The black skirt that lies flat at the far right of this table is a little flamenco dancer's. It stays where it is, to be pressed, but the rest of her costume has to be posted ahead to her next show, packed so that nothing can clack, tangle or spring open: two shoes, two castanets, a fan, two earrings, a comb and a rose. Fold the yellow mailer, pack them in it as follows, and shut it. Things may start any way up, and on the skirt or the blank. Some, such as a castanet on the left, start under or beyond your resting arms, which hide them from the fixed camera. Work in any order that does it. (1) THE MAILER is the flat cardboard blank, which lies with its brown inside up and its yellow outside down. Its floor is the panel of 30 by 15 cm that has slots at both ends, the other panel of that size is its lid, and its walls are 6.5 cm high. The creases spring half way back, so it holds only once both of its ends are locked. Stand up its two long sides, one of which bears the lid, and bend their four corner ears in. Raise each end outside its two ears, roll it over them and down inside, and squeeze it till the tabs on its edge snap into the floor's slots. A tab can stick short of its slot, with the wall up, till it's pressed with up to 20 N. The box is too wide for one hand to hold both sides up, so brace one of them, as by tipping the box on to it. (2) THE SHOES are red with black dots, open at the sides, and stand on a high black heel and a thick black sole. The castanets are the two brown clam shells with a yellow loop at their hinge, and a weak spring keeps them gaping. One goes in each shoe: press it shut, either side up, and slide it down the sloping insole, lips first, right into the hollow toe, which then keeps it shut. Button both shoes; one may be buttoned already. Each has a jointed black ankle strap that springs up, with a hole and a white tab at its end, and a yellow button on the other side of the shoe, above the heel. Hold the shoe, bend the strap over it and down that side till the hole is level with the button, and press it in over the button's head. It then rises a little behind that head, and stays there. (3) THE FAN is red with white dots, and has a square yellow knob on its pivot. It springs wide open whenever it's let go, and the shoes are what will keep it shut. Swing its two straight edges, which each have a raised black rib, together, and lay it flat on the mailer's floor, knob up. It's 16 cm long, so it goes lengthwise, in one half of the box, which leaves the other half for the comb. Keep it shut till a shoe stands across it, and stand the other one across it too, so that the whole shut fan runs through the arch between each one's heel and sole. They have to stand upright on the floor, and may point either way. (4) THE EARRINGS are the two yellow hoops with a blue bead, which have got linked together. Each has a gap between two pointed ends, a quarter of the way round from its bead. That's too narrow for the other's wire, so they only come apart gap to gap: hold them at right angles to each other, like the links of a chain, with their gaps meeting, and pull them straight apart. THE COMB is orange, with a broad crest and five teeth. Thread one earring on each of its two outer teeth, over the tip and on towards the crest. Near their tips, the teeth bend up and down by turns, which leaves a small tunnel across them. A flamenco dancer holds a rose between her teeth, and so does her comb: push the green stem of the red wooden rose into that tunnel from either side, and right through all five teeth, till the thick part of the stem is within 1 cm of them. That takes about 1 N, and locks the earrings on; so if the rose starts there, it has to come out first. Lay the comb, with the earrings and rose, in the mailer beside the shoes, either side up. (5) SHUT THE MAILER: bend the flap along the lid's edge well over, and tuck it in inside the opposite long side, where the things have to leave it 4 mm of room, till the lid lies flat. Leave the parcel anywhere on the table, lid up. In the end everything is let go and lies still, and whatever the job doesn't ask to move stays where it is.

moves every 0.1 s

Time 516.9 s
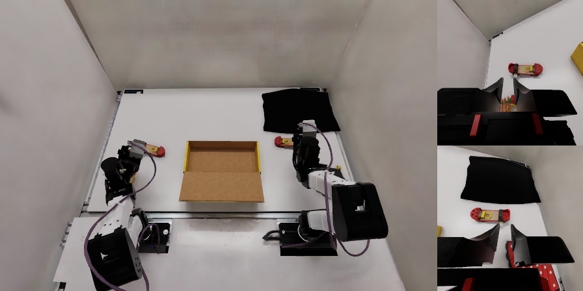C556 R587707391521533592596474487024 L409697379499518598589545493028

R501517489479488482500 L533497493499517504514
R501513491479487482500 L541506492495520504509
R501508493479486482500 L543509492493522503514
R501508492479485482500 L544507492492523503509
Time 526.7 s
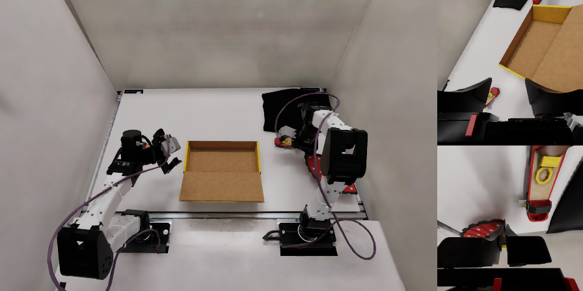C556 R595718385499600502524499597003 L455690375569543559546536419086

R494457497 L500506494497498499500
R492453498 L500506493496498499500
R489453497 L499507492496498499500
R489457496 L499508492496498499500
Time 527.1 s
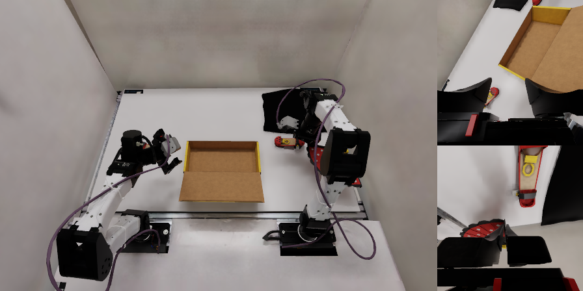C556 R594707388499600502525498597003 L455690374569542559547536419086

R483459497 L499508492496498499500
R479464495497498500498 L499509491496498499500
R476472494496504501498 L499510490495497498500
R476481495495510501498 L499511489494497498500
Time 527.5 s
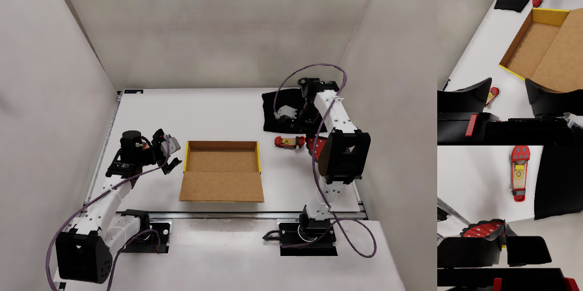C556 R589693391499600505525495597003 L455689373569541560548536420086

R477491493496517502498 L499513489494497498500
R477495493498522502498 L499516489493497499500
R474496493501524502498 L499517489493497499500
R472495496503525502498 L499518488493498499500
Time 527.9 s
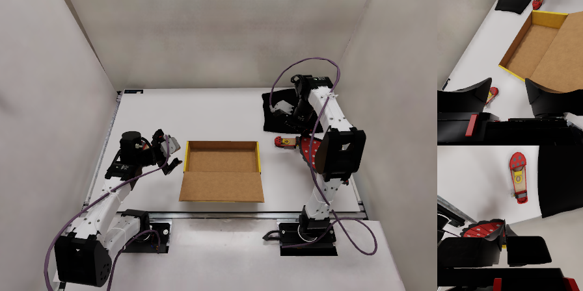C556 R583692390498600504544497590003 L456688372569541560549535420086

R470497499504525503498 L499518488493498499500
R469497501504526503498 L499518488493497499500
R469498502504526504498 L499518488493497499500
R468499505505527504498 L499518488493497499500
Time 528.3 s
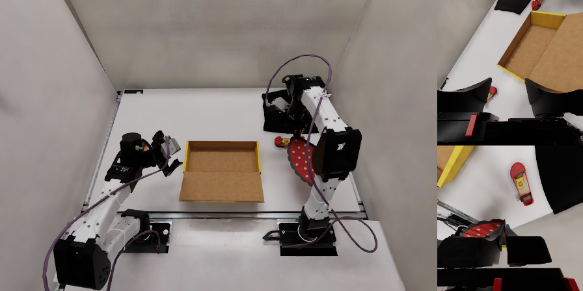C556 R575692389498600506565497576003 L456688371568541560550534420086

R468500505505527505498 L498518488493497499500
R467501506505527505498 L498518489493497499500
R467500506505527506498 L498518488493497499500
R466500507505527506498 L498518489493497499500
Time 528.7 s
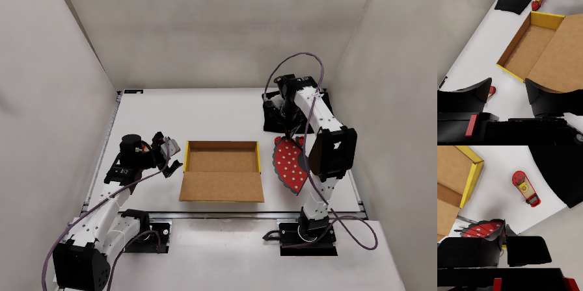C556 R568693389497600509580497560003 L456688370568541561551534421086

R466500507505527507498 L499518489493497499500
R466500507505527507498 L499518489492498499500
R465500507505528507498 L499519489492498499500
R465499507505528508498 L498519489492497499500
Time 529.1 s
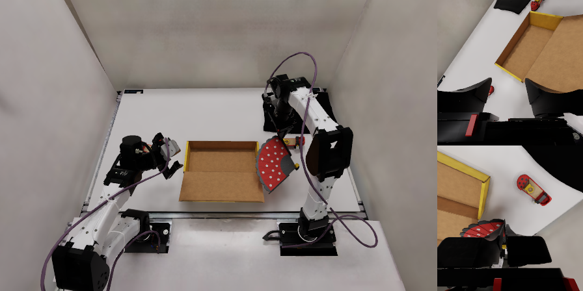C556 R559693389496599512594500534003 L456688368568541561552532421086

R464499507505528508498 L498517489493497499500
R465499507504528508498 L498517488493497500500
R465499507504527509498 L498518489493497500500
R465500507503527509498 L498519489493497500500
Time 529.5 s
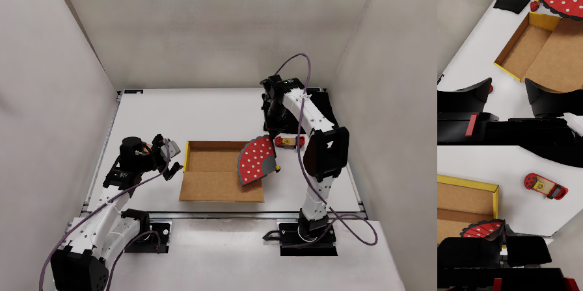C556 R550694389495599515600504507003 L457688367567541561553531421086

R464500507503527509498 L498519489493497499500
R463500507503527510498 L498519489493497499500
R463500507503527510498 L498518490493497499500
R463499506503527510498 L499518490493497499500
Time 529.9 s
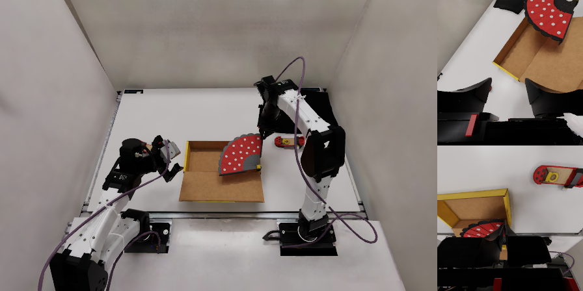C556 R542694390493598518598510481003 L457688365567541562554529421086

R464500506502527510498 L498519490493497499500
R464501505501527510498 L498519490493497499500
R464502504500527510498 L498519490493497500500
R464503504500527510498 L498518490493497500500
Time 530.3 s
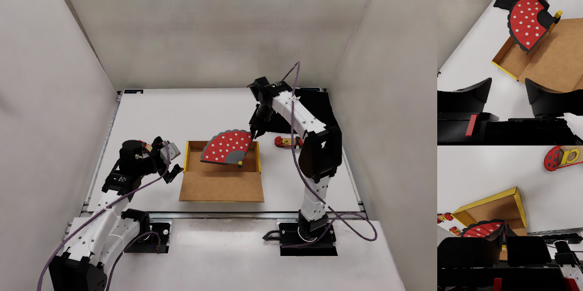C556 R534695391492598520590516459003 L457688364567541562555528421086

R464502504500527511498 L499518490493497500500
R463502503500526511498 L498518491493497499500
R464503503499526511498 L498518492493497499500
R464504502498526510498 L498519492493497499500
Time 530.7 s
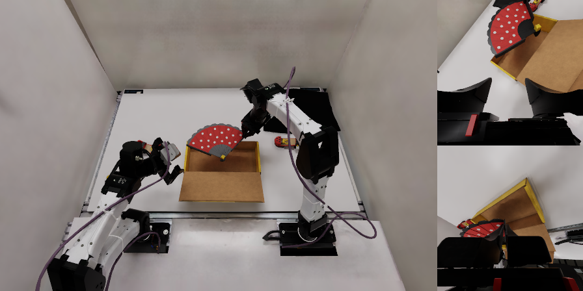C556 R524695391489597522573522435003 L457688363567541562556527422086

R464505502498526510498 L499519493493497500500
R464505502498526511498 L499519493493497500500
R476504497497519507498 L508518500494497500500
R487504493496512504498 L514517505494497500500
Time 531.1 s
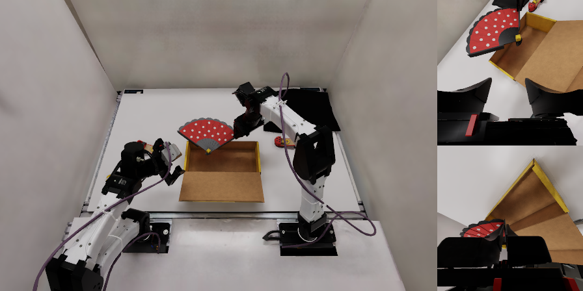C556 R516696391488597521555524420003 L459689362567543561556525421086

R495505492496506501498 L516515508495497499500
R498505492497502500498 L513513513497496499500
R498505492 L509506516500495499500
R497505493 L508502515501495499500
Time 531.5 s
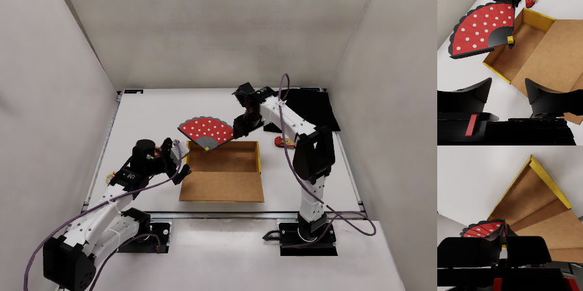C556 R516696391488597520551523417003 L464693364566547558555521419086

R497504493 L508500513502496498500
R497504493 L506497512502496498500
R497504493 L506495512503496497500
R497504493 L507494512503497498500
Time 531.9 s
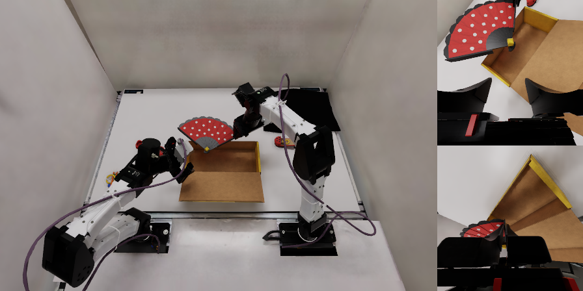C556 R516696391488597520551523417003 L466695366565548558556521420086

R497504493 L508493512503497497500
R497504493 L505492511504497497500
R496502494 L503491509504497497500
R496500496 L501490508504498497500
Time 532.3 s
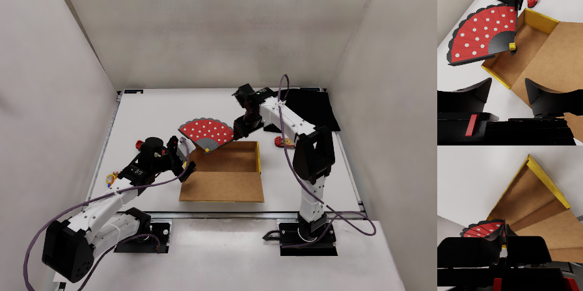C556 R516697390489598519551522417003 L468695367565548559557521420086

R496500496 L501492506503498498500
R496500496 L501492506503498498500
R496500496 L501492505503498498500
R496500497 L501493505503498498500
